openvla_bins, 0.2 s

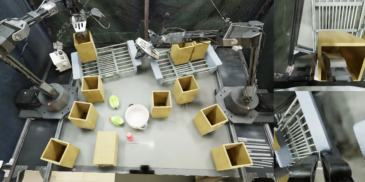R -3 -191 952, -60 25 76, 77 44 46, 2. L -286 -291 901, 3 48 87, 25 84 -47, 6. Camera 831, -3 -49 -87

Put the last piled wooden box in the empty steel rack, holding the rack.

128 128 128 128 128 128 12 128 128 128 128 128 128 0
